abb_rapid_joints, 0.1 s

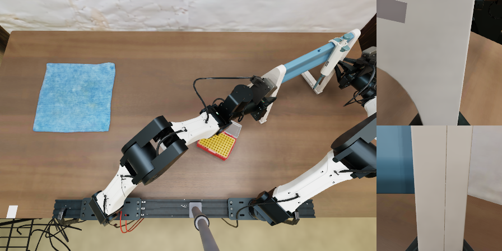R joints -47 134 99 1 -68 -33, 493 -538 166, 88 41 -21, 43 -90 2, 22. L joints -52 134 89 32 15 -12, 360 -295 146, 36 -91 -22, -87 -41 26, 14. Camera 61 -5 788, 30 -1 -95, 0 -100 1
T_ROB_R: MoveAbsJ [-46.6,133.7,98.9,0.6,-68.1,-32.9], vmax, fine, tool0;
T_ROB_R: g_MoveTo 21.6;
T_ROB_L: MoveAbsJ [-52.4,133.8,88.8,32.3,15.4,-12.2], vmax, fine, tool0;
T_ROB_L: g_MoveTo 14.1;

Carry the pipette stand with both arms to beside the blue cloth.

T_ROB_R: MoveAbsJ [-46.5,132.0,103.7,-6.9,-68.0,-31.9], vmax, fine, tool0;
T_ROB_R: g_MoveTo 0.0;
T_ROB_L: MoveAbsJ [-52.4,129.6,91.6,25.0,14.8,-11.8], vmax, fine, tool0;
T_ROB_L: g_MoveTo 0.0;
